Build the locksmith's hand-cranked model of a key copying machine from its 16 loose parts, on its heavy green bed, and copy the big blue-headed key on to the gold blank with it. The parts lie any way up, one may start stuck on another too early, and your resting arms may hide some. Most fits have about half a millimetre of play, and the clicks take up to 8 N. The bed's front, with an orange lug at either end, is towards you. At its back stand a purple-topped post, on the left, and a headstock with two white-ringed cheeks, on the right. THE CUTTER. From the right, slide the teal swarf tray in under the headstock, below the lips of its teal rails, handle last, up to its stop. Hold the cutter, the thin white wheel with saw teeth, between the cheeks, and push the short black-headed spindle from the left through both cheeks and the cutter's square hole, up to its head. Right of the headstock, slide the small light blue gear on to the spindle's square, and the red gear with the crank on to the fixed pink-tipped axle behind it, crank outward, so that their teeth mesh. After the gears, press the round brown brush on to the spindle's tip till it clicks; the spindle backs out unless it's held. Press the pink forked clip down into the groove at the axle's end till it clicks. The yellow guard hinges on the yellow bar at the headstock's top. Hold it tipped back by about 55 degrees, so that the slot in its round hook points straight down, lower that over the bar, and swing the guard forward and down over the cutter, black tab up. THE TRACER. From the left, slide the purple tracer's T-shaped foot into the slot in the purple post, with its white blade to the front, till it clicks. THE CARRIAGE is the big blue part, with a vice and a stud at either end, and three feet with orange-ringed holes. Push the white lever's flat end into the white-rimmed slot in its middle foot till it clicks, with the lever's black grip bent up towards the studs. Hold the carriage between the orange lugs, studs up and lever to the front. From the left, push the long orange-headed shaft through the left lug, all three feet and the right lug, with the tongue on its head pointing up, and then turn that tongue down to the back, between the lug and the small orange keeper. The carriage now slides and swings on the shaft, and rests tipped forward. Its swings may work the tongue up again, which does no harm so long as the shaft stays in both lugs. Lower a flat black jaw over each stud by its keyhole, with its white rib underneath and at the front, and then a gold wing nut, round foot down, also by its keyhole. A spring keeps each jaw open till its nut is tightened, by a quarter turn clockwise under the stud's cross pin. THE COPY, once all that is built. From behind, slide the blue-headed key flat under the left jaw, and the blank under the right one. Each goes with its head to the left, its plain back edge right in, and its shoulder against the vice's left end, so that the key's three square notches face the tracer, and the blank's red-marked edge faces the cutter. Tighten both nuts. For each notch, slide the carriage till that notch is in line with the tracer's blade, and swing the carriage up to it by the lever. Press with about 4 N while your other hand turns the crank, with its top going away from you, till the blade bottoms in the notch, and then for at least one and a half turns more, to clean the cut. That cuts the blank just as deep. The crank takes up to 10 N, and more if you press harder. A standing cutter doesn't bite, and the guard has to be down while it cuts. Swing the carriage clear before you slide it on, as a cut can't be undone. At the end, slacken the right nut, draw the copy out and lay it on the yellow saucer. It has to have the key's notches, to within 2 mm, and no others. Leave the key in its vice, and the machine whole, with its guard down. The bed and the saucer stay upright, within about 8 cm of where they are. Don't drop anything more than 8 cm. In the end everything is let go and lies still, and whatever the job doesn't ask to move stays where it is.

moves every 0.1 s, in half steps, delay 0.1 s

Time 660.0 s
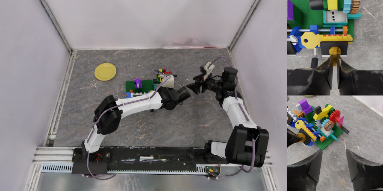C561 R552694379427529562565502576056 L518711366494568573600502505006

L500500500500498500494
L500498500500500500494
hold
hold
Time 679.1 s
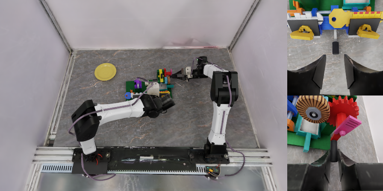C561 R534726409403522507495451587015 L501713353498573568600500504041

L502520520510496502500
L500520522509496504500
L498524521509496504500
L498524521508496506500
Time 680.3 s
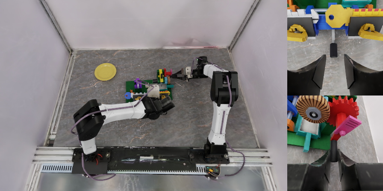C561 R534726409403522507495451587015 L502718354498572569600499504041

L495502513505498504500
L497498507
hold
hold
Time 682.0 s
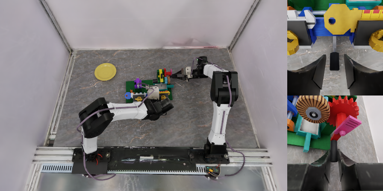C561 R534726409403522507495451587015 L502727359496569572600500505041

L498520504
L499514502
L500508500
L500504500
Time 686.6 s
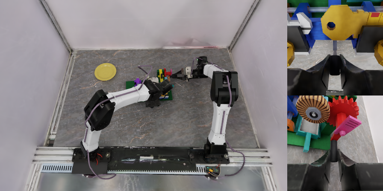C561 R534726409403522507495451587015 L501724361495591541600503505019

L497476512504498495490
L498478510506498496490
L501480509505500498490
L501482509507500499490
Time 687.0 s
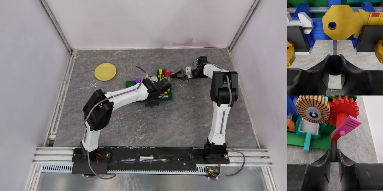C561 R534726409403522507495451587015 L501723361497592539600501505019

L501486507507500499490
L501488507
L502492505
L503496503
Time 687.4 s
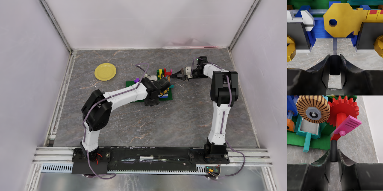C561 R534726409403522507495451587015 L500722362498591541600500505020

L504498502
L504500502
L504500502
L504502500
L504502502
L504502500
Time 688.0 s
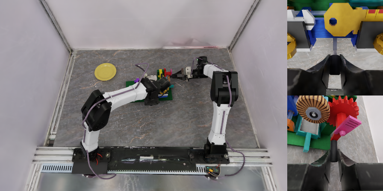C561 R534726409403522507495451587015 L500721363498591542600500505020

L504502502
L504502500
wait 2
L502496505494500499490
L501488509487500499490
L503482514486500498490
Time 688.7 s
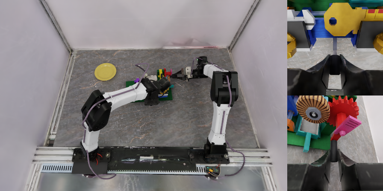C561 R534726409403522507495451587015 L500721363497591542600501505020

L506478518482500497490
L505492509482500497490
L506496507484498496490
L506496507489498495490
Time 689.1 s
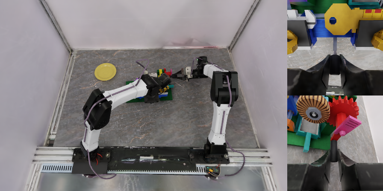C561 R534726409403522507495451587015 L500718364497592539600502505020

L506496507491498496490
L506496507492498494490
L506496507492498494490
L506496507493498495490
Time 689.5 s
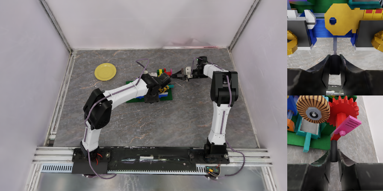C561 R534726409403522507495451587015 L500718364497593537600502505019

L506496507495500496490
L506496507
L506496507
L505496509
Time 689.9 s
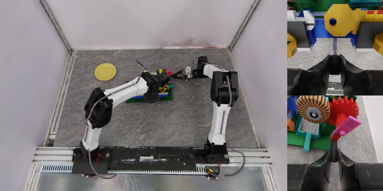C561 R534726409403522507495451587015 L500719364497594533600501505019

L506496507
L506496507
R500502480497500501490 L508496506
R500504459 L509496504
R500496439495500502490 L508494508504500495490
R500486428491498505490 L506492511504498495490
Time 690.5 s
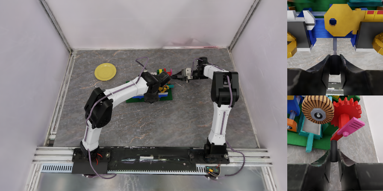C561 R535726407403522508495450586016 L500719364497594533600501505020

R497466429488498508490 L507490514504498495490
R494450437492496509490 L507490514506500496490
R494430447495496513490 L507492514506500496490
R493414460500496515490 L507492514
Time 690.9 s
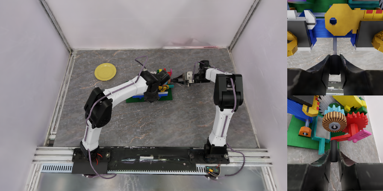C561 R535722399403523507495452587015 L500718364498595532600500505020

R493408480507496514490 L509492515503498497490
R494404498512498514490 L509492515
R496412516512498512490 L509492515
R496412529513498510490 L506490516504498495490
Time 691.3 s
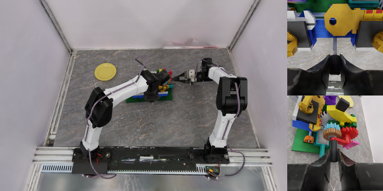C561 R535712396403522507495449586016 L500718365498595531600501505020

R495422543509498508490 L508490517504498495490
R495438548506498507490 L508490517
R495458552499498506490 L508490517
R498466562499498506490 L508490517504498495490
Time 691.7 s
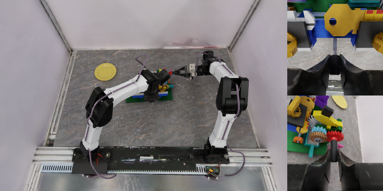C561 R535704402403524509494445584015 L500718365498595530600501505020

R497484568500498504490 L508490517506500496490
R500502572501500503490 L508490517506500496490
R499520565498500504490 L506490516509500495490
R499534558497500503490 L508490517509498495490
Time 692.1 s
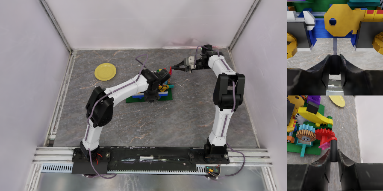C561 R534703410403524508494448585015 L500718365497596529600501505019

R499534543 L508490517509498495490
R498540536497500503490 L507492514508500497490
R497542527497500503490 L508492512508500497490
R497546527495500502490 L509492510508500497490
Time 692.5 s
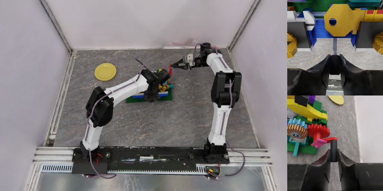C561 R534705415403524507494449586015 L500718365498596529600501505019

R497548527 L509494508508500497490
R497550523 L508494508508500497490
R497550518496500505490 L508496506508500497490
R498550514496500505490 L508496506508500497490
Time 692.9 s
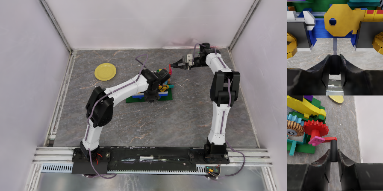C561 R534708417403523507494450586015 L500718365498596529600501505019

R497554512496500505490 L507496505508500497490
R497554512496498505490 L507498503508500497490
R496550509494498504490 L507498503508500497490
R497546507494498504490 L507498503508500497490
